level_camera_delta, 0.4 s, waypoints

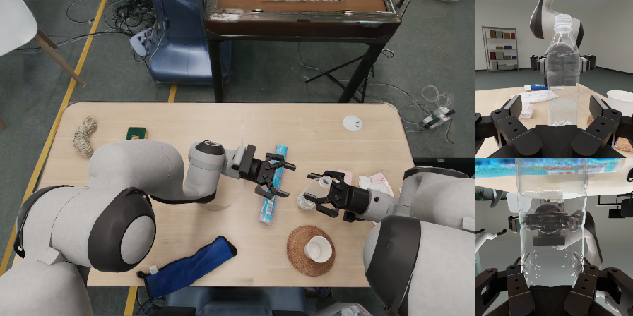R 217 723 228, -95 1 32, -32 -2 -95, 53. L 167 763 257, 95 -1 -31, -31 -1 -95, 85. Camera 891, 0 91 40, 100 0 0

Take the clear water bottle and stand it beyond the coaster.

R502528504503501501499 L497495495501502501499
